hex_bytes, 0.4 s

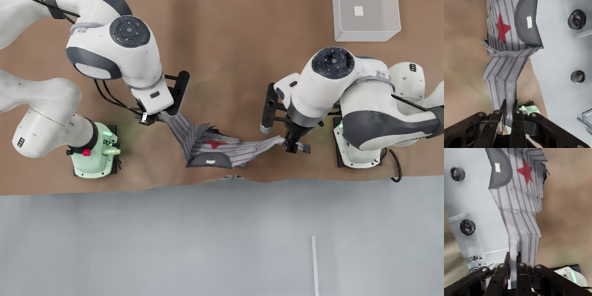R 172 883 182, -6 98 -20, 21 21 96, 12. L -194 889 258, -6 98 -17, -25 -18 -95, 12. Camera 1303, -1 98 18, 100 1 0

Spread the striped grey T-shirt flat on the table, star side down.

7F47FF7DB8048037F0FF680A81C7E77FE80A7F7FFF
